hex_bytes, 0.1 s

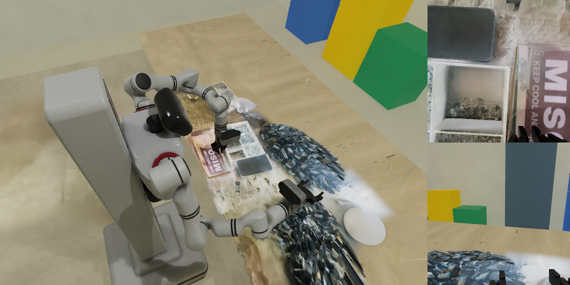R 399 929 552, 77 25 59, 61 -1 -79, 63. L 30 1072 858, 0 100 0, -93 0 -36, 11. Camera 1105, 0 76 65, 100 0 0

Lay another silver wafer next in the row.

80080080080080080000073B88F7E97F67F37F8E42
